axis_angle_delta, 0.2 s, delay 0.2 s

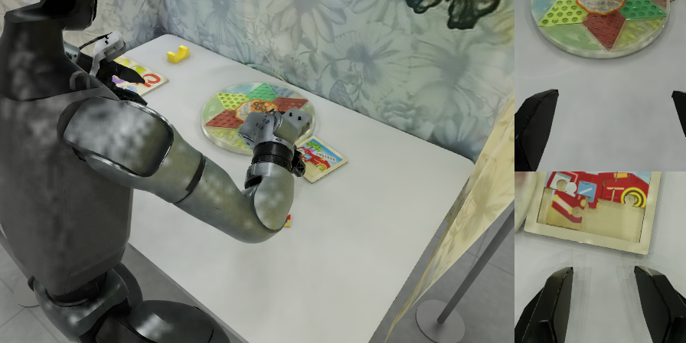R 330 -138 34, 55 -4 -83, -4 -100 3, 42. L 234 187 127, 65 -48 -58, -59 -81 1, 81. Camera -156 -451 579, 55 46 -70, 64 -77 0

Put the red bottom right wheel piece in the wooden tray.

right position: -4.3 -2.0 -0.1; rotation: 0.09 0.01 1.00 17.1; gripper: 4.3
left position: 0.0 0.0 0.0; gripper: 8.2
